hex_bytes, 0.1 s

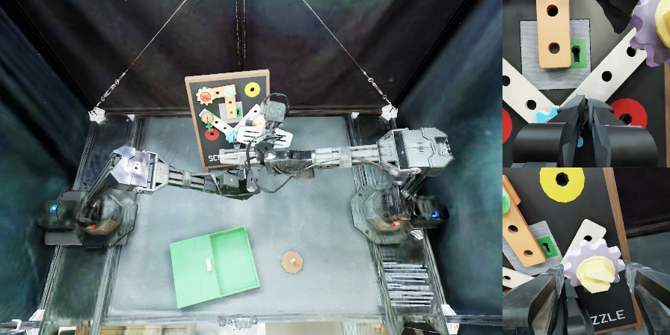R 26 717 510, -11 44 89, 97 25 0, 54. L -28 784 528, -9 7 99, 100 2 9, 0. Camera 962, 0 90 44, 100 0 0

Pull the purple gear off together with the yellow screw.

8077FC7DA800800800CA57FD8077FE800800800FFF
